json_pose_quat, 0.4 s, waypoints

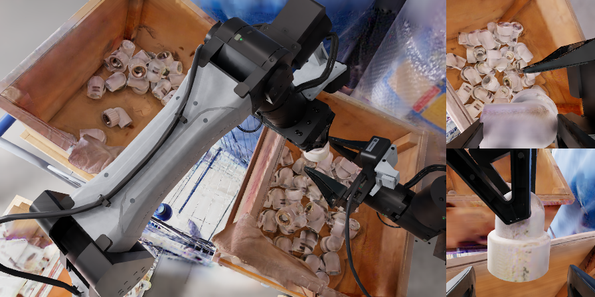R 271 -1 206, 65 75 -12, 76 -65 5, 69. L 296 31 251, 1 -56 -83, -72 -58 39, 50. Camera 62 178 704, 42 -1 -91, -1 -100 1
{"right": {"position": [0.271, -0.001, 0.206], "rotation": [0.260, -0.673, -0.328, -0.609], "gripper": 0.069}, "left": {"position": [0.296, 0.031, 0.251], "rotation": [0.270, 0.880, -0.373, 0.119], "gripper": 0.050}}

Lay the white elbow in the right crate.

{"right": {"position": [0.278, 0.009, 0.222], "rotation": [0.277, -0.665, -0.315, -0.618], "gripper": 0.068}, "left": {"gripper": 0.039}}
